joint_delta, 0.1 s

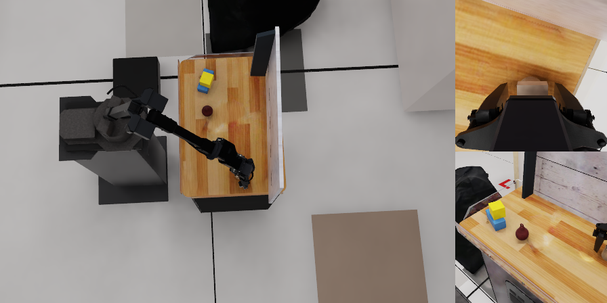R joints -25 26 9 2 51 -40, 335 -153 23, 0 0 -100, 25 -97 0, 55. Camera 297 -381 1489, 0 19 -98, 100 -5 -1

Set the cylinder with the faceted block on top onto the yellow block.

R500500500500500500497
